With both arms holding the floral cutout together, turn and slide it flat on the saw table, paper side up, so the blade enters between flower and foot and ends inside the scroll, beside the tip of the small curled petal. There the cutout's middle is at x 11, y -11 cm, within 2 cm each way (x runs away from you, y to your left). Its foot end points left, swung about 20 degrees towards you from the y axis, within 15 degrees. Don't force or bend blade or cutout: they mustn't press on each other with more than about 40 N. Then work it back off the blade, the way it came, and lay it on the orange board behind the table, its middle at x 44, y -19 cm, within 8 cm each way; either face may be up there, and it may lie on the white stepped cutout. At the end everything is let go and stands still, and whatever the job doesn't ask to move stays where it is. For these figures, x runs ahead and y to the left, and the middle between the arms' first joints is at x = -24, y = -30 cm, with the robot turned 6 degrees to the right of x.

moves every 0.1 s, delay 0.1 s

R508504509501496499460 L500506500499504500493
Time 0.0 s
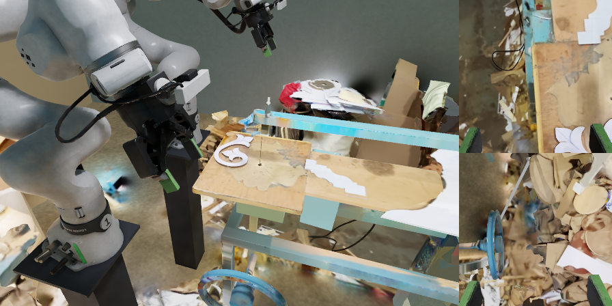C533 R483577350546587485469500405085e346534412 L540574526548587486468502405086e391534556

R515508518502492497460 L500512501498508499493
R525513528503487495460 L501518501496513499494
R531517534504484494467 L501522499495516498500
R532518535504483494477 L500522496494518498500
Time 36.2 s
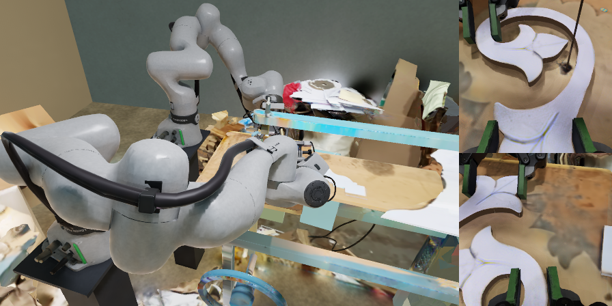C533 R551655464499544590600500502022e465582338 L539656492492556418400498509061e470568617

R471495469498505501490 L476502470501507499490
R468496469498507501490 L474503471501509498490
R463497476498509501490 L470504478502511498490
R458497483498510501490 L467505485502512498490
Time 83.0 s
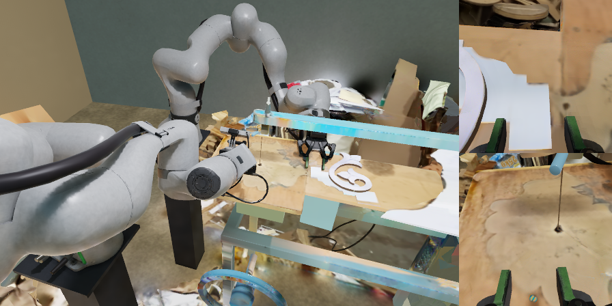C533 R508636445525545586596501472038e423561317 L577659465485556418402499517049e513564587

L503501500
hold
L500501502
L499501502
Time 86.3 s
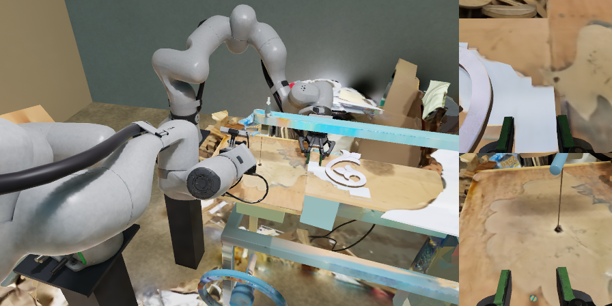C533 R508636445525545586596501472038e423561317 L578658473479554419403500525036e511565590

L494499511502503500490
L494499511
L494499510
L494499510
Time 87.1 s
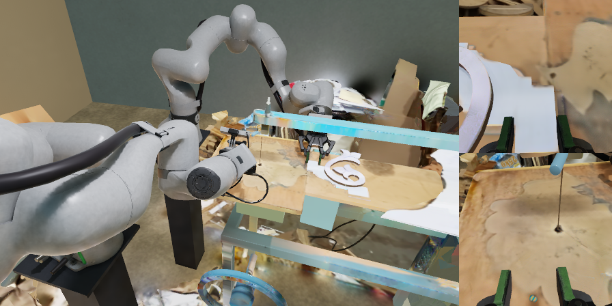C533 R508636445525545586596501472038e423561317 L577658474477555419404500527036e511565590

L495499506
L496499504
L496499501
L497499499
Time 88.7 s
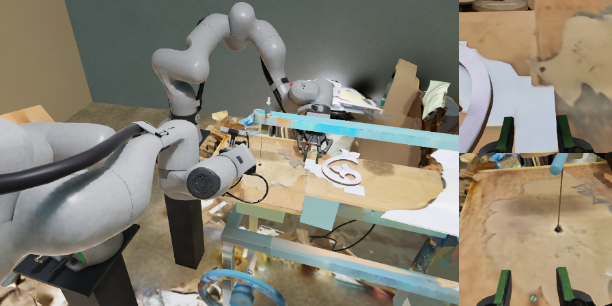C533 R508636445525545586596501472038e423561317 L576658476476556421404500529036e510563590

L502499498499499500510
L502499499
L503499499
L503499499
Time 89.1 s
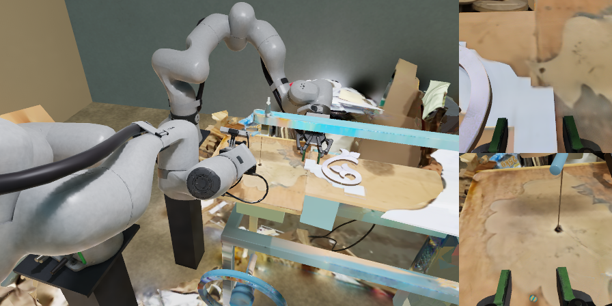C533 R508636445525545586596501472038e423561317 L576658476476556421404500529046e510563590

L502498499
L502498499
L502499499
L502499500
L502499500
L502493500
L502487500
L503476505
L503468512
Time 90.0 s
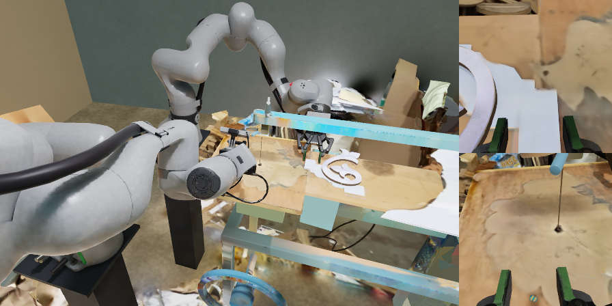C533 R508636445525545586596501472038e423561317 L577656476477555420404500527046e509563591

L503462524
L503459534
L502465536503502501500
L501471534504502501500
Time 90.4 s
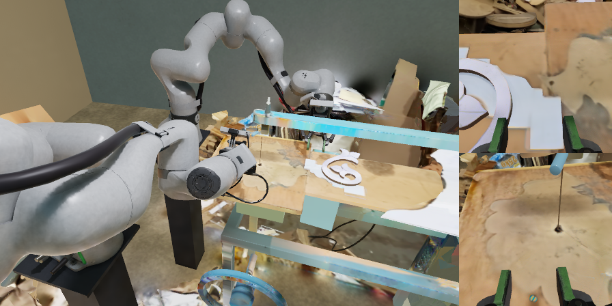C533 R508636445525545586596501472038e423561317 L580644482479553418403502526046e504559594

L498483522504502501500
L496492512504502501500
L495498505504503502500
L494500502504503502500
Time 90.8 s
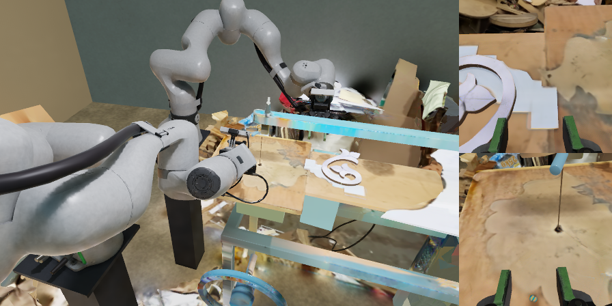C533 R508636445525545586596501472038e423561317 L581640487479553418403502526046e501556596

L495500502504503502500e501494496
L496500502504502501500e501494496
L497501502504502501500
L498502503503502500500
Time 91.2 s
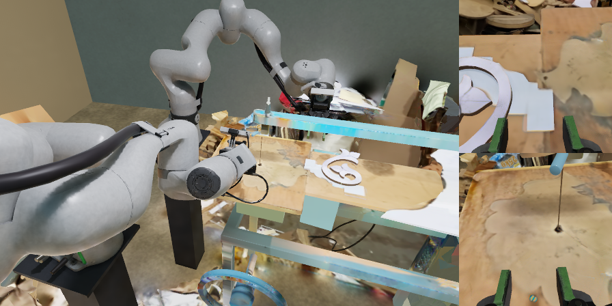C533 R508636445525545586596501472038e423561317 L580639487478553418404500526046e501556596

L499503502503502500500
L501503502
L501504501
L501504501
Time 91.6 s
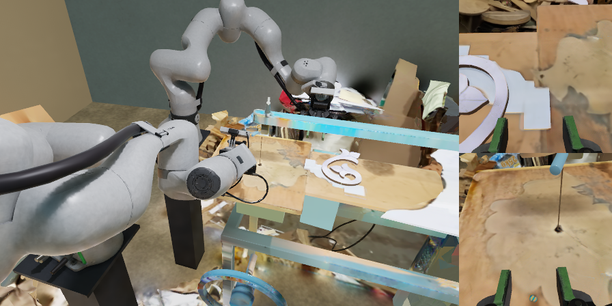C533 R508636445525545586596501472038e423561317 L580639487476555420404499528046e501554595

L500503501
L500503501
hold
hold
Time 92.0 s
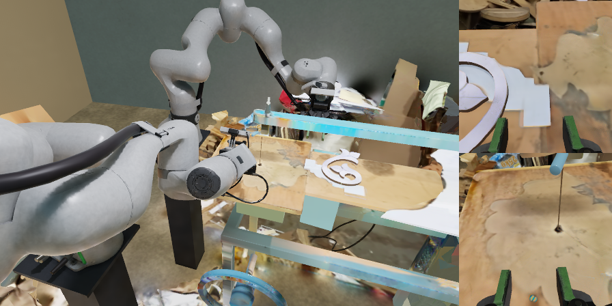C533 R508636445525545586596501472038e423561317 L580640488476556421404499528046e501554595

hold
hold
hold
hold
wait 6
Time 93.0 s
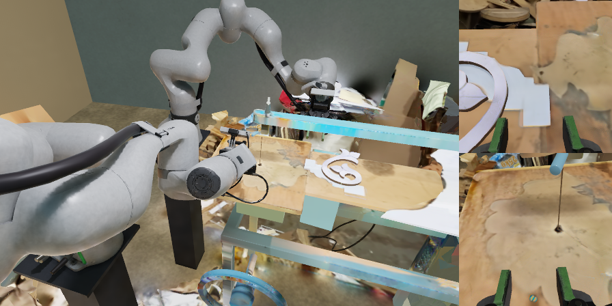C533 R508636445525545586596501472038e423561317 L580640488476556421404499528046e501555595

hold
hold
hold
hold
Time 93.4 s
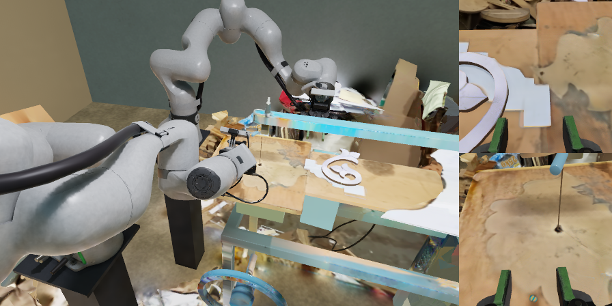C533 R508636445525545586596501472038e423561317 L580640488476556420404499528046e501555595

hold
hold
hold
hold
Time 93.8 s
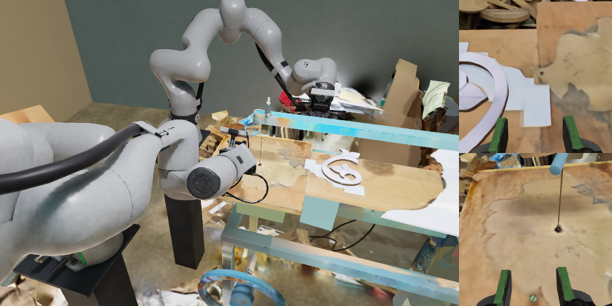C533 R508636445525545586596501472038e423561317 L580640488476556420404499528046e501555595

hold
hold
hold
hold
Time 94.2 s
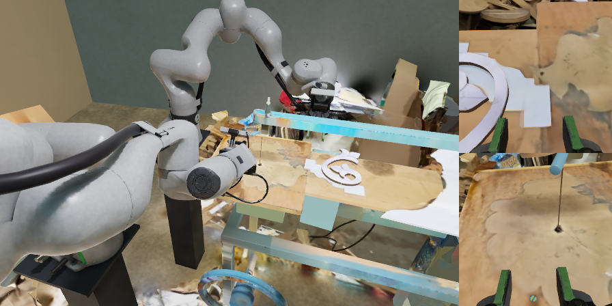C533 R508636445525545586596501472038e423561317 L580640487476556420404499528046e501555595

hold
hold
hold
hold
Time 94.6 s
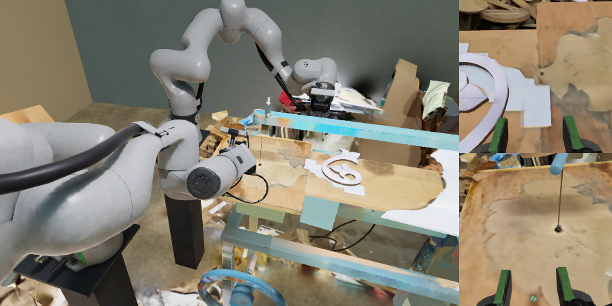C533 R508636445525545586596501472038e423561317 L580640487476556420404499528046e501555595

done
